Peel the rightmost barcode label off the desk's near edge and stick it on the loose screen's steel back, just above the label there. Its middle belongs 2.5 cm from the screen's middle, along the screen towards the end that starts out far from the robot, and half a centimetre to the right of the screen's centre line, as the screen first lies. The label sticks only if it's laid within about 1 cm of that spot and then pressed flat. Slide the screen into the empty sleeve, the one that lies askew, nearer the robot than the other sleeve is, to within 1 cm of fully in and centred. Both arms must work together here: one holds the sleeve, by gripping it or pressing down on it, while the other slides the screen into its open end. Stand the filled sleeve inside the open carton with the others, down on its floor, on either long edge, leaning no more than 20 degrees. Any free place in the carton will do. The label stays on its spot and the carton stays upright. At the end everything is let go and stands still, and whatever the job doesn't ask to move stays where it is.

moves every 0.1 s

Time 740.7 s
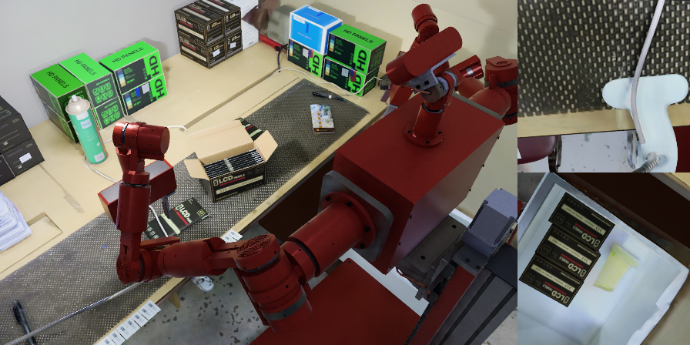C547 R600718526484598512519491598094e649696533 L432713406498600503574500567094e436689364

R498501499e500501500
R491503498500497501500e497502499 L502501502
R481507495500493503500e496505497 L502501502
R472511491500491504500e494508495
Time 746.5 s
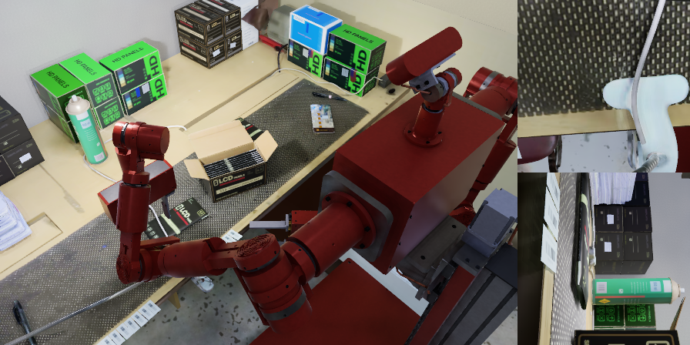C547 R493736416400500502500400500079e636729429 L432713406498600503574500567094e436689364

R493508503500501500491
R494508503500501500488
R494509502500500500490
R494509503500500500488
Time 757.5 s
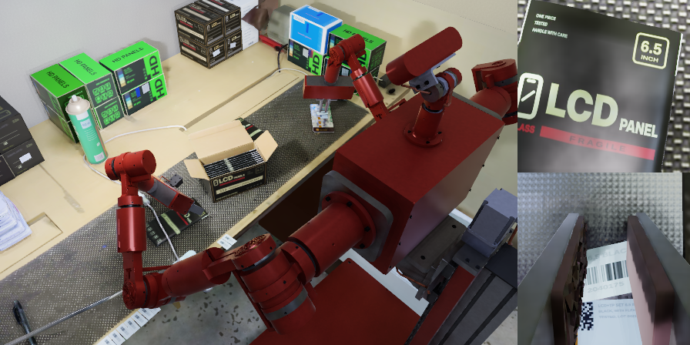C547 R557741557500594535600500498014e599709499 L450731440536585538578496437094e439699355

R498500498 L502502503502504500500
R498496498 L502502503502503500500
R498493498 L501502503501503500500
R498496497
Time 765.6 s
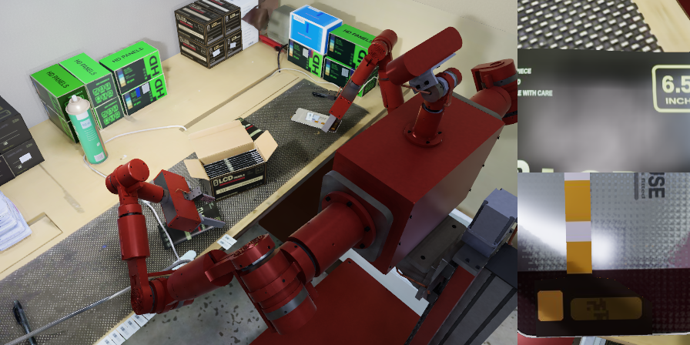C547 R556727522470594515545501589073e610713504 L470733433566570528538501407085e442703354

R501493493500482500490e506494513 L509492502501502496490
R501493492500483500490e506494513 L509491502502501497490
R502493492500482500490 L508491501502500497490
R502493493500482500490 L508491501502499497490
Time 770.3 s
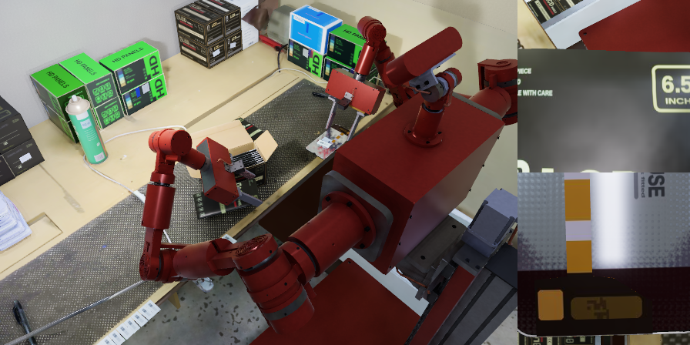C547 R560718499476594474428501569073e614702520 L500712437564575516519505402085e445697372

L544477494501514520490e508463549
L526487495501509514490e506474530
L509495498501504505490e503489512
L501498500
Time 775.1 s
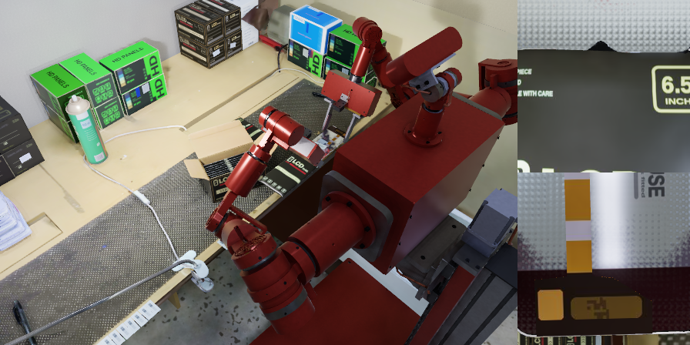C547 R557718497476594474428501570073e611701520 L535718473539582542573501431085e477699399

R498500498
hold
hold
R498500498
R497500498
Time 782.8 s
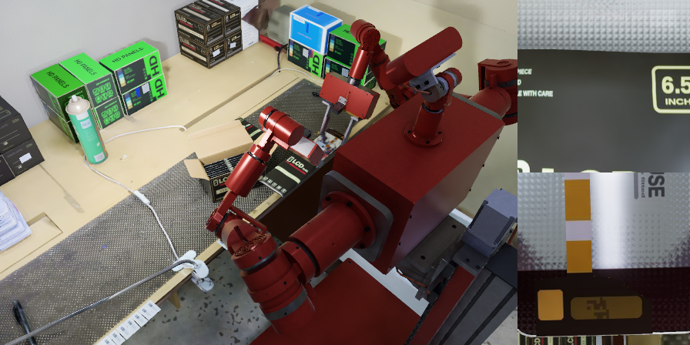C547 R555719494476594474429501570073e610702518 L535719474539582542573501432085e477699399

R494502495
R493502494
R493502494
R493501494
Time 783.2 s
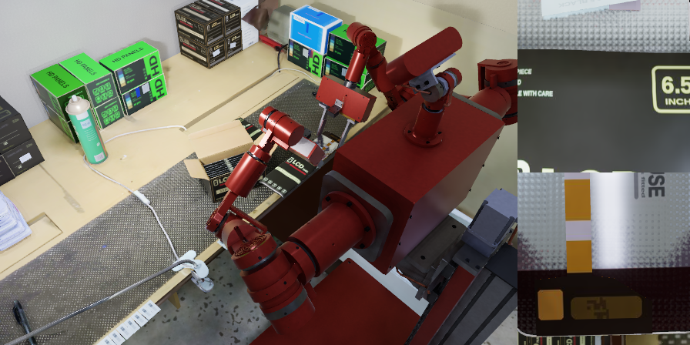C547 R552720492476594474429501570073e608702517 L535719473539582542573500432085e477699399

R494500493
R494500493
R494500493
R494500494
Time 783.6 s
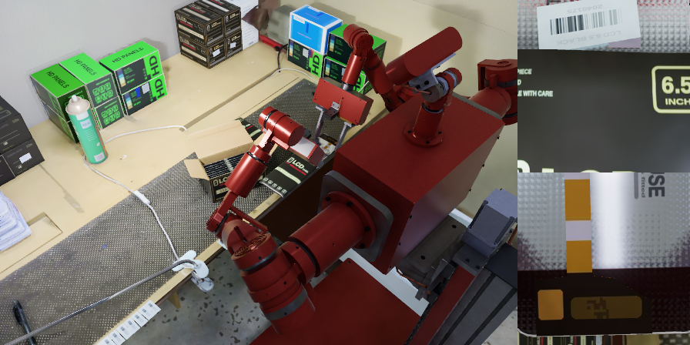C547 R550720489476594474429501570073e606702515 L535719473539582542573500432085e477699399

R494500494
R494500494
R494500493
R493500493e490501491
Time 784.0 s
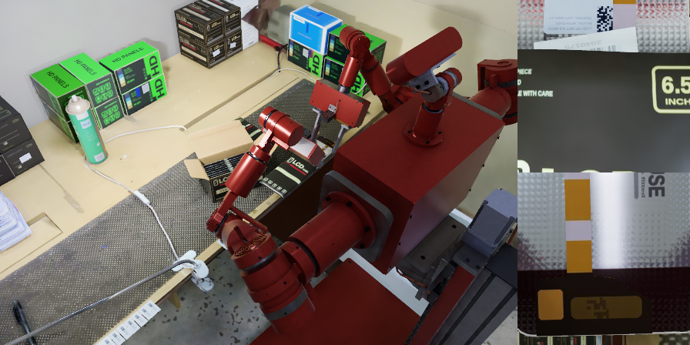C547 R547720487476594474429501570073e604701514 L535719473539582542573500432085e477699399

R492500493e490501490
R492499491
R492499491
R495500495
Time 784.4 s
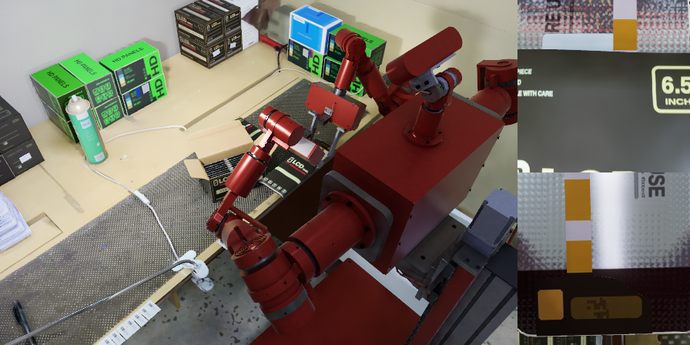C547 R544720483476594474429501570073e600701510 L535719473539582542573500432085e477699399

R496500496
R495500494
R495500494
R495499495
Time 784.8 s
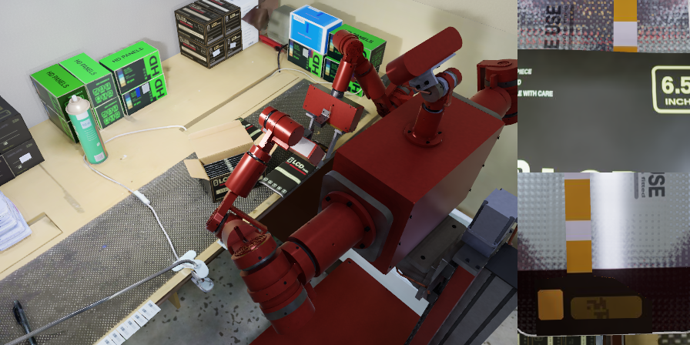C547 R542719481476594474429501570073e598701509 L535719473539582542573500432085e477699399

R495499495e492501491
R496500496e493502490
R496500496
R497499497
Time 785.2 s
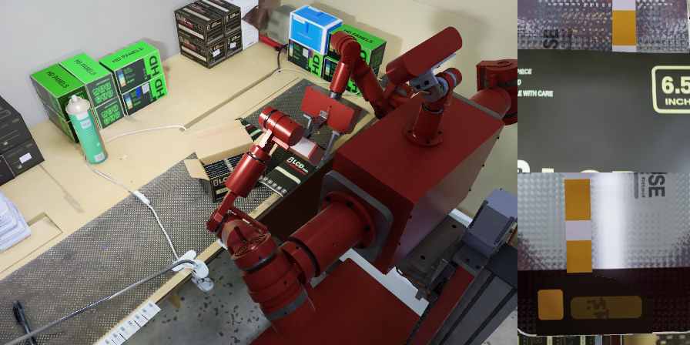C547 R540719479476594474428501570073e596701506 L535719473539582542573500432085e477699399

R498499498
R498500497
R497500497
R497500497
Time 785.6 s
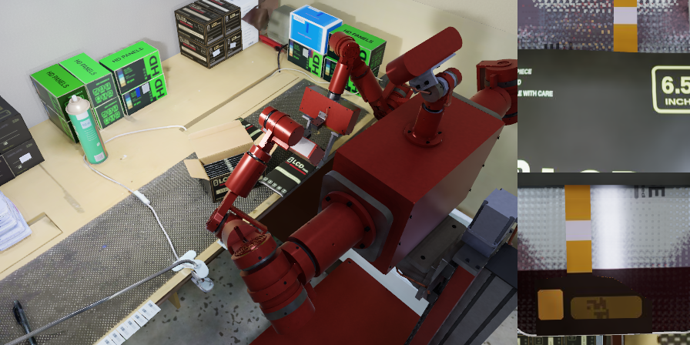C547 R539719478476594474429501570073e595701506 L535719473539582542573500432085e477699399

R498500498
R498500498
R498500498
R498499498
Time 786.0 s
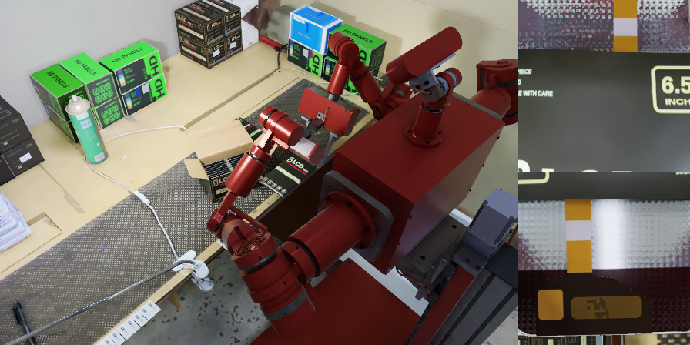C547 R538719477476594474429501570073e595701505 L535719473539582542573500432085e477699399

R499500499500499500514
R500500500500499500509e498501495
Re498501495
hold
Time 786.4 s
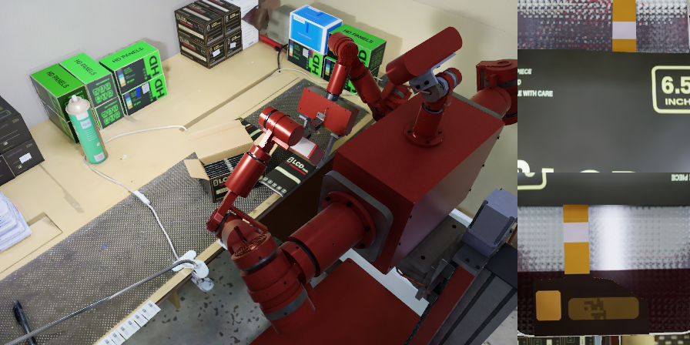C547 R538719477476594474428501570083e594701504 L535719473539582542573500432085e477699399

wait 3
R500501500
R500502501
R500502501
R501502501
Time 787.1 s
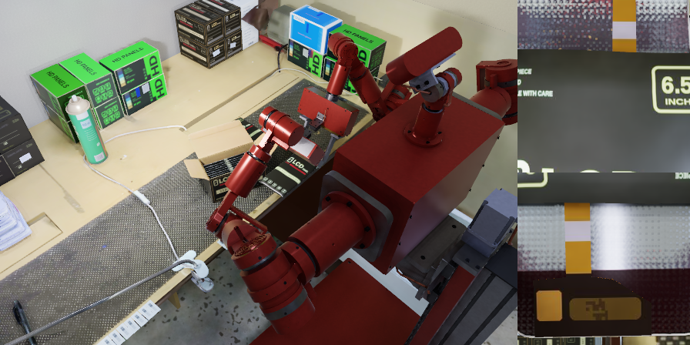C547 R538720477476594474428501570082e594702504 L535719473539582542573500432085e477699399

hold
R500502500
R500502500
R501502501
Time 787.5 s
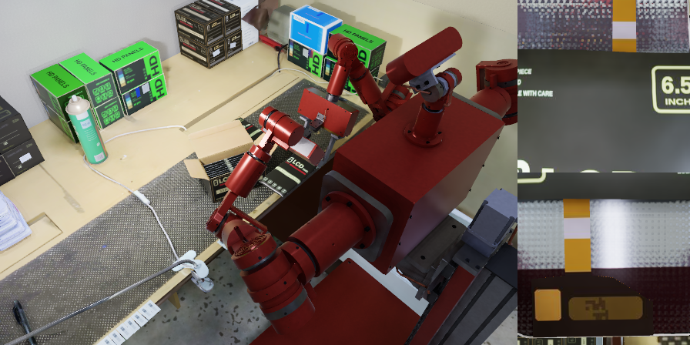C547 R538720478476594474428501570082e595702504 L535719473539582542573500432085e477699399

R501503501
R500502500500500500460
R500500500500500500460
R500500500500500500460
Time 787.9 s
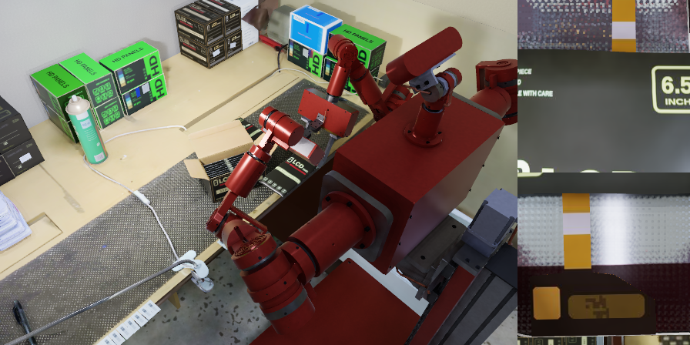C547 R539721478476594474428501570073e595702504 L535719473539582542573500432085e477699399

R500500500500500500460
R500500500500500500460
hold
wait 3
L500500500500500500514
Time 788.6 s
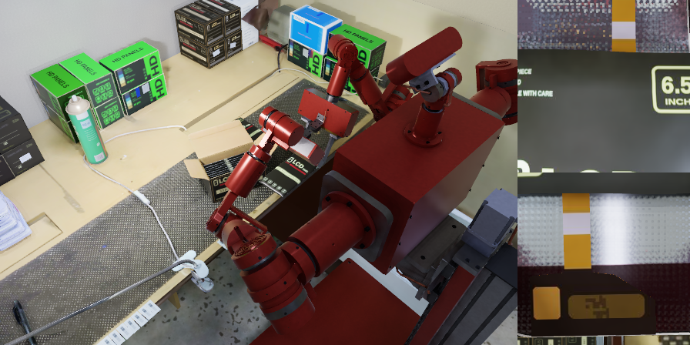C547 R539721478476594474428501570073e595702504 L535719473539582542573500432085e477699399

L500500500500500500510
L500500500500500500507
hold
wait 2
L500495500
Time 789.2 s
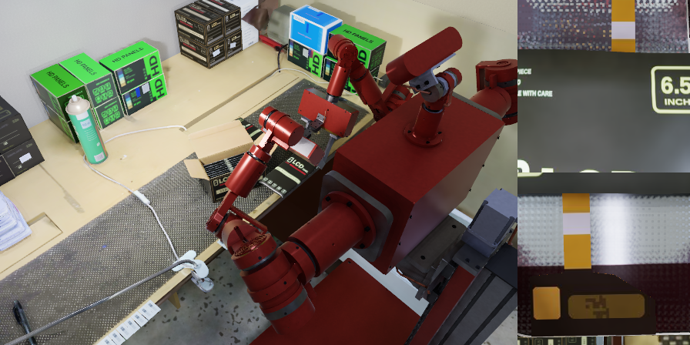C547 R539721478476594474428501570073e595702504 L535719473539582542573500432096e477699399

L500490500
L500489500
L500488500e492486506
L500488500e490484506
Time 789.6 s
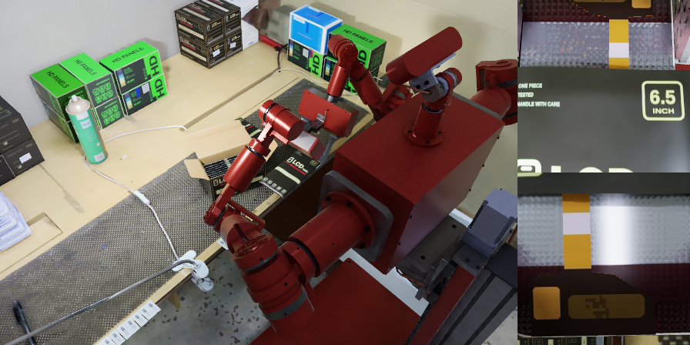C547 R539721478476594474428501570073e595703504 L536713474539582542573500432096e476695401

L499488500
R499500505505497504490 L497490498
R497500509509494509490 L494492496500498501500
R496500510509494511490 L493493495
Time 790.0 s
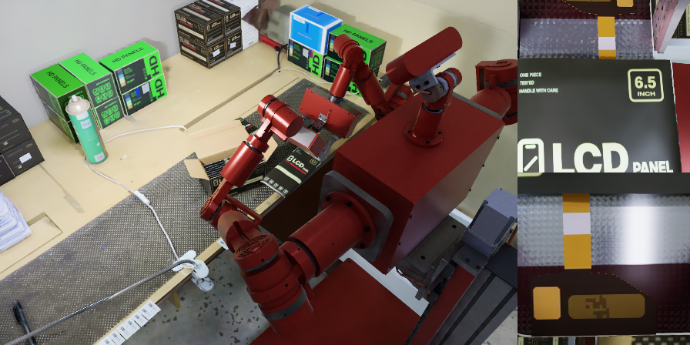C547 R538721480471593479425492566073e597703505 L535710473539582542574500432096e474692402

R497500511509494511490 L492493495501498501500e487492498
R497500511509493511490e513512500 L492493495500497501500e486491499
R496500511508493511490e515514498 L492493495
R496501510507494512490 L493494496500498502500
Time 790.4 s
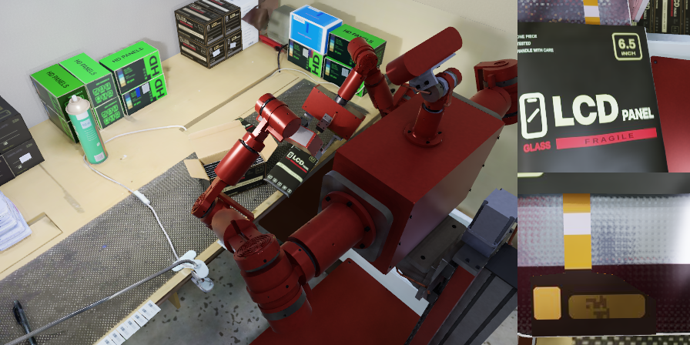C547 R536721484457590487422471555073e603708506 L531707470536582544576502435096e470689402

R496501509508494512490 L493495496500497502500
R496501509508494512490 L494494496499497502500
R496501509507494512490 L494495497499498502500
R497501509506494512490 L493495497499498502500e493489502
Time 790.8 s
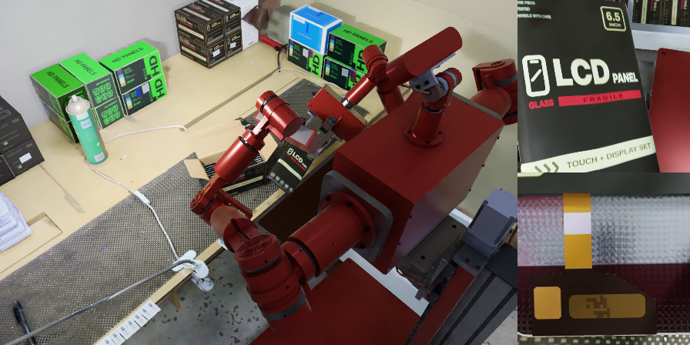C547 R534721489440580493426448541073e615714508 L528704469531584544578503438096e469686403

R496501509506494513490 L493495497499497502500e493487502
R496501508506494513490 L493495497499498503500
R496501508506494513490 L494496497498498503500
R495501507506495513490 L494496497498498503491
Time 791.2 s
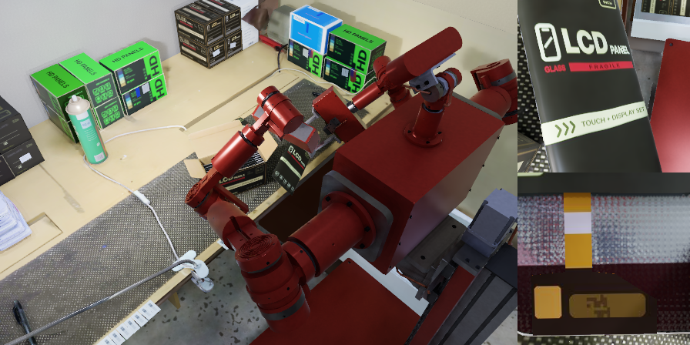C547 R532721492427568493433432530073e629720508 L526702467527586544580505440096e467682404

R495501506505496513490e536516485 L494496497498498503491
R495501505505496514490e536516481 L494496497498497503490
R496501503505497514490 L494496497498497503492
R496500501505499514490 L494496498498498503490
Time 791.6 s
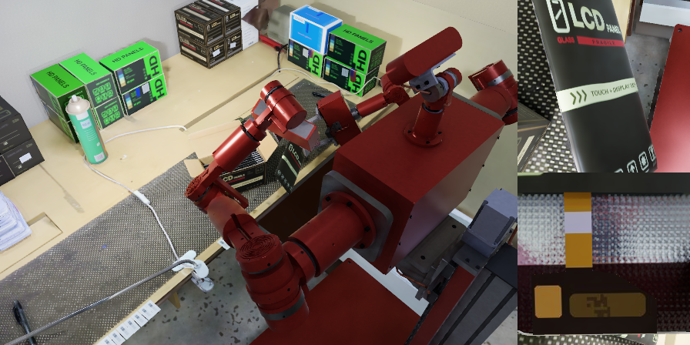C547 R529721494413549494450415518073e646727500 L523700466521589542582507443080e468678406

R496498501505501514490 L494496498499498503492
R497497500504502515490 L494496498499498503490
R497496499505503514490 L494497498498498503492
R498495498505504513490 L494497497498498503490
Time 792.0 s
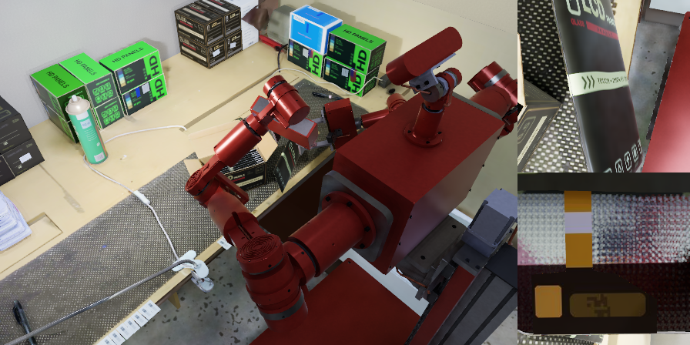C547 R528718494405532499469406512073e658730491 L521699465516590540583509446070e468675407

R499494498504504512490 L494497498498498503492
R499496499503503508490e511504479 L495498499
R500497498503503507490e508503481 L496498499499499501492e505501502
R499494499503503508490 L496498498499498502492e506501502
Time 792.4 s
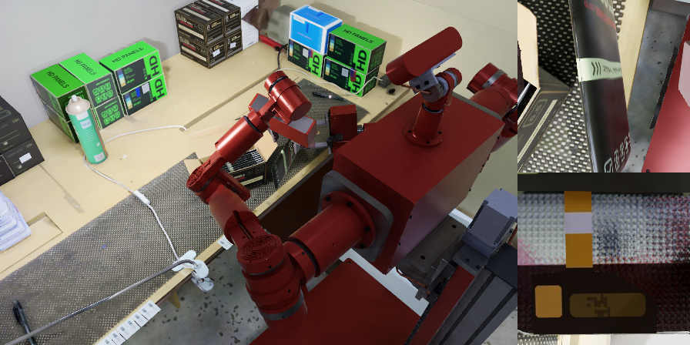C547 R527716493401516506485401507073e665732482 L518698464512592538585511448059e469673408

R499494499503502507490 L496498499
R500497499502502506490 L497498499
R500497499502502505490 L497499499499499501493
R500497500502502505490 L497499499499499502493
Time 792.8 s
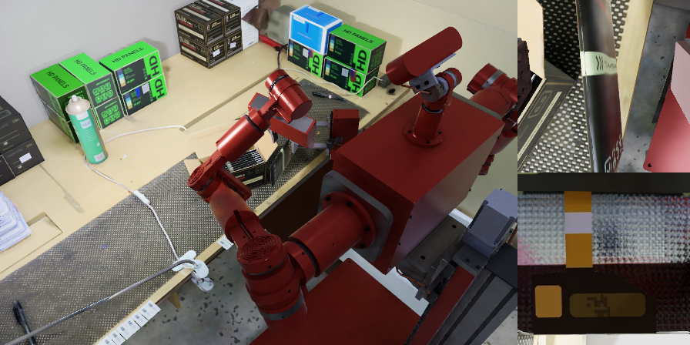C547 R527714493401506510494400503073e667732480 L517698464510592538585512449053e470673408

R500496500502502505490 L497499499
R500497500502502504490 L498499499500499501500
R500497500502501504490 L498499500
R500497499502501504490 L498499500
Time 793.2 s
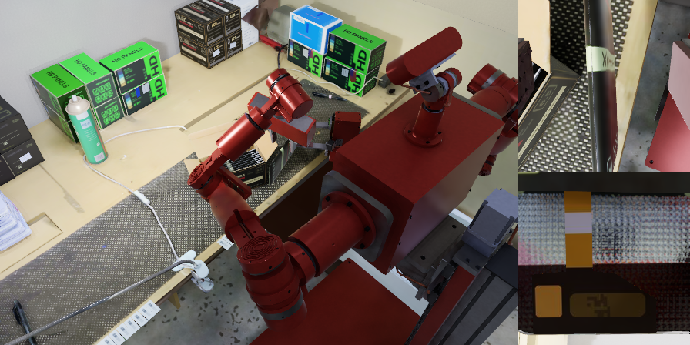C547 R527713492401500512500400501073e669732479 L516697463508592537585513450052e470672408

Re501501494 L498499499
R500498500501501502490 L498499499499499501500
R500497500501501503490 L498499499
R500497500501501503490 L498499500
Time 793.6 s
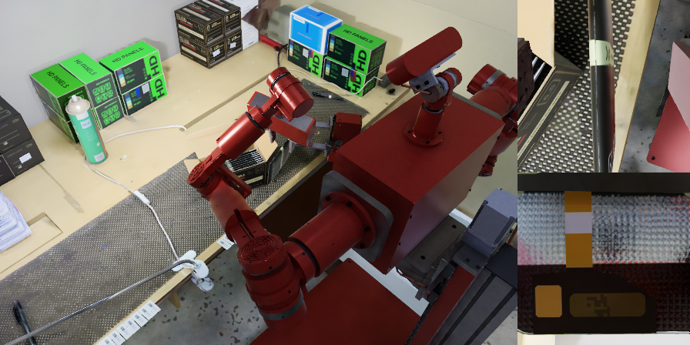C547 R527712492401496513504400498073e669732478 L515697463507593537586513450052e470671409

R501498500501501503490 L498500500e503503501
R501498500502501504490 L498500499500499501500e504503501
R500497500502501504490 L498499499
R500497500502501503490 L498499500
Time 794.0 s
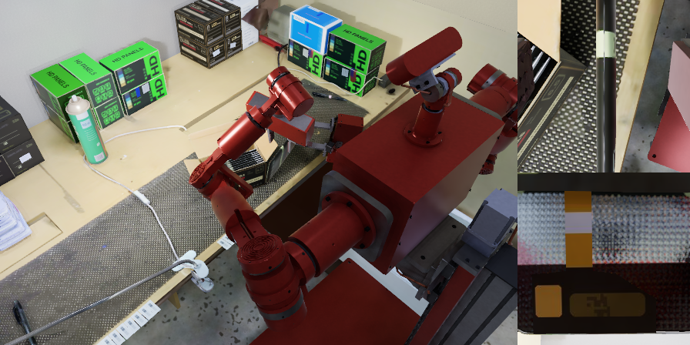C547 R527711492402490515509401496073e670731480 L514696463506593537586514451052e470672409

R500498500502501503490 L498499499
R500498500 L499499499500499501500
hold
hold
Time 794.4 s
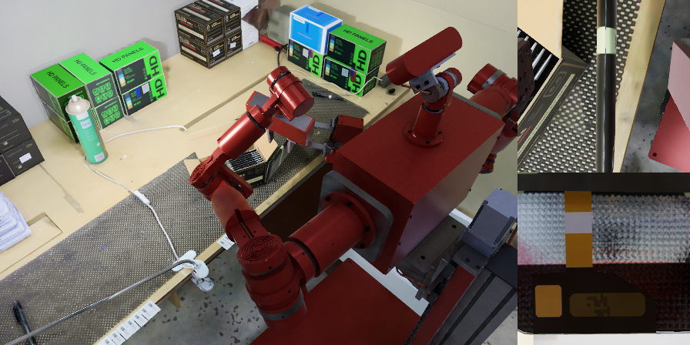C547 R527710492402488516511401494073e670731480 L514696463505593537586514452052e470672409

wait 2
L499502500500500500495
L499504501500500500495
L500505501500500500495
L500505500
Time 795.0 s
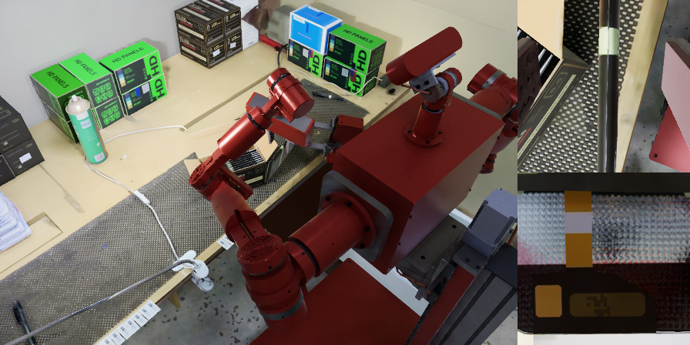C547 R527710492402488516511401494073e670731480 L513697463505593537586515452046e470672409

L499504500500500500495
L499504500
L500505500500500500495
L500505500
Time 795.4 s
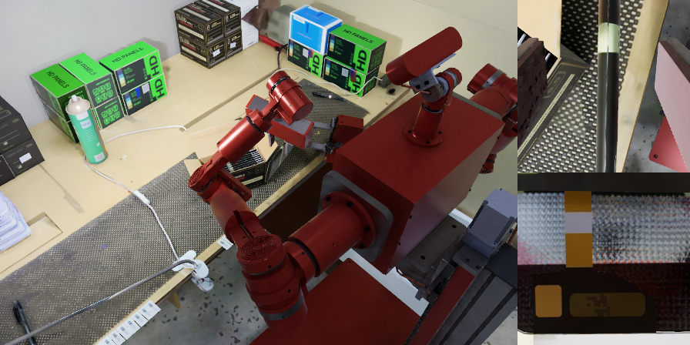C547 R527710492402488516511401494073e670731480 L513699463505593537587514452041e470674408

L499504500
L499505500
L500505500500500500494
L500504500500501500494
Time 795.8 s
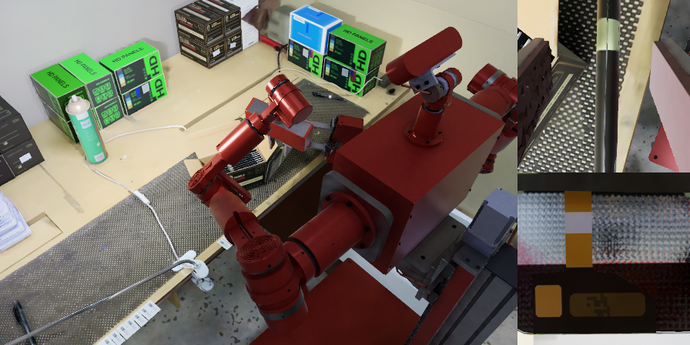C547 R527710492402488516511401494073e670731480 L513701463505593537587514452036e469675407

L499504500500501500495
L499504501
L500504501500500500495
L500505500e504506500
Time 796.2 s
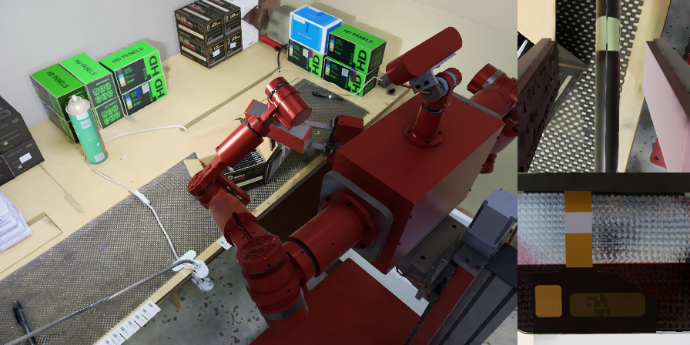C547 R527710492402488516511401494073e670731480 L513703463505593537586514452032e469676407

L499505500499500500495e503507499
L500505500
L500504500
L499504500
